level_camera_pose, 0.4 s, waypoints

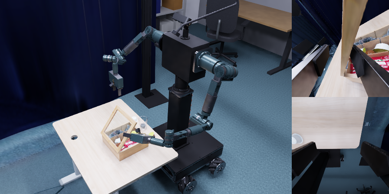R -229 1142 1747, 0 100 0, -55 0 83, 79. L -115 1113 1213, -86 17 48, 47 61 64, 39. Camera 1300, 0 56 83, 100 0 0
R443786687500600500445500583079 L471778553414517548547561564039

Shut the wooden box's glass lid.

R443785687500600500445500583080 L475782556414519547545574551039
